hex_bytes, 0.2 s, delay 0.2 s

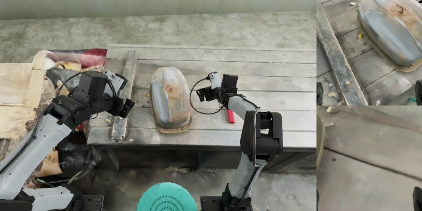R 272 740 620, -30 60 74, 93 1 37, 97. L -128 550 410, 37 66 65, 87 0 -50, 98. Camera 846, 2 82 57, 100 -2 0

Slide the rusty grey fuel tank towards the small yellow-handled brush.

7D87A15EE8007A180C002800800800800800800000
